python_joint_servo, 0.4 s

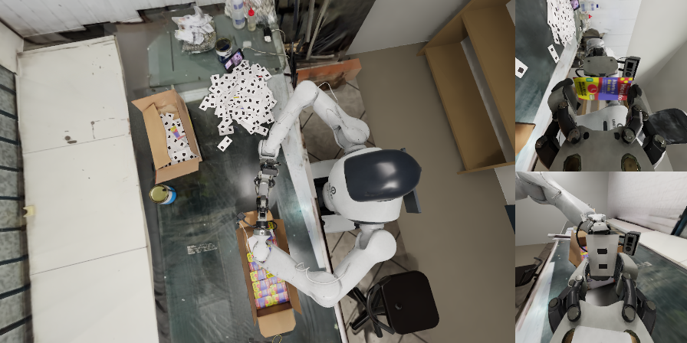R joints 16 -35 -29 -105 -14 -24 -31, 440 -23 287, 25 96 14, 97 -25 2, 46. L joints 157 59 -139 -78 -112 -32 -63, 442 -13 286, -15 -99 -1, -1 -1 100, 90. Camera 475 48 1388, -2 -17 -99, -99 12 0
right.servo_j([0.281, -0.611, -0.499, -1.832, -0.236, -0.414, -0.539])
right.gripper.move(0.046)
left.servo_j([2.737, 1.033, -2.421, -1.356, -1.958, -0.557, -1.094])
left.gripper.move(0.090)

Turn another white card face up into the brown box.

right.servo_j([0.282, -0.605, -0.500, -1.833, -0.231, -0.417, -0.535])
right.gripper.move(0.066)
left.servo_j([2.722, 1.035, -2.401, -1.364, -1.966, -0.569, -1.091])
left.gripper.move(0.070)
